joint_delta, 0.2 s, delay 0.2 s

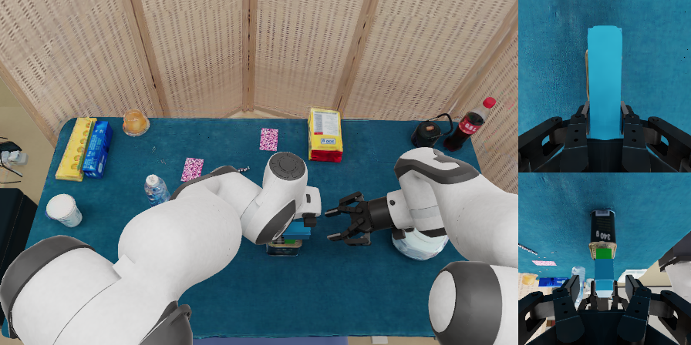R joints -7 1 -4 -148 59 112 -12, 388 -152 172, -5 82 -57, -100 -6 1, 54. L joints -13 -1 -22 -144 0 144 8, 378 -10 149, 0 0 -100, -100 -5 0, 29. Camera 7 41 1109, 49 0 -87, 4 -100 2

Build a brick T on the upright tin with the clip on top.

L502515500504501515501529
